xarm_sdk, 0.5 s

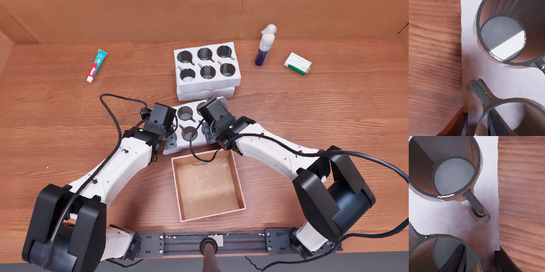R 358 -17 54, 46 11 -88, 21 -98 -1, 19. L 320 166 53, 37 7 -93, 18 -98 0, 15. Camera 64 30 795, 33 -1 -94, -2 -100 0
right.set_servo_cartesian([358.5, -17.2, 53.6, -179.7, -28.3, 12.2])
right.set_gripper_position(177)
left.set_servo_cartesian([319.8, 166.5, 53.5, -179.9, -22.2, 10.5])
left.set_gripper_position(138)

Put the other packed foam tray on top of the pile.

right.set_servo_cartesian([365.1, -20.0, 107.6, -180.1, -33.4, 11.3])
right.set_gripper_position(66)
left.set_servo_cartesian([327.7, 168.5, 104.3, -180.2, -27.5, 10.9])
left.set_gripper_position(77)
